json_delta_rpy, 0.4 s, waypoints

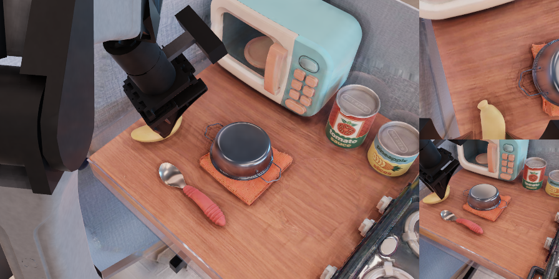R 295 203 28, 34 -8 -94, -27 -96 -2, 44. Camera 33 -156 593, 42 40 -81, 68 -73 0

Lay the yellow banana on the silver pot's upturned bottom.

{"arm": {"position": {"x": -2.0, "y": -8.6, "z": -13.3}, "rotation": {"roll": -1.2, "pitch": 1.9, "yaw": -1.7}}}
